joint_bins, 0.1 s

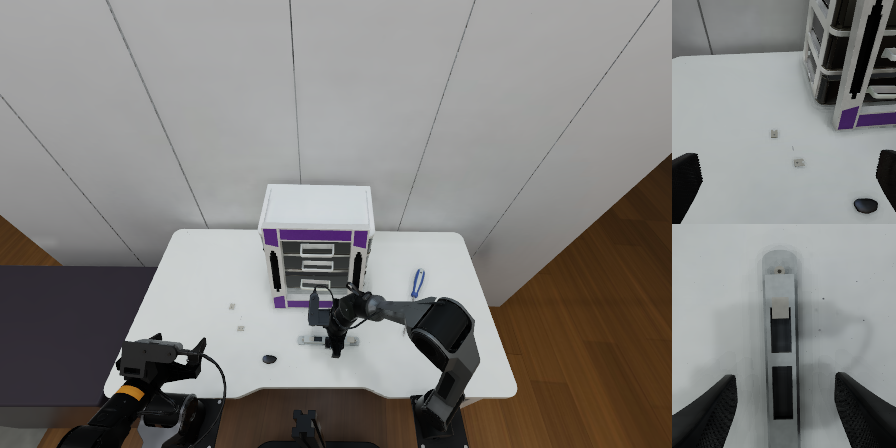R joints 42 103 -48 19 30 -58, 200 -48 50, 0 27 -96, 100 -4 -1, 61. L joints -4 0 -28 -3 61 2, 114 288 265, 85 -12 -51, -12 -99 3, 99. Camera -109 -36 935, 65 -4 -76, -2 -100 3

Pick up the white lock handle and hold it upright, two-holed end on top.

128 130 129 131 125 125 155 124 136 129 134 121 136 255
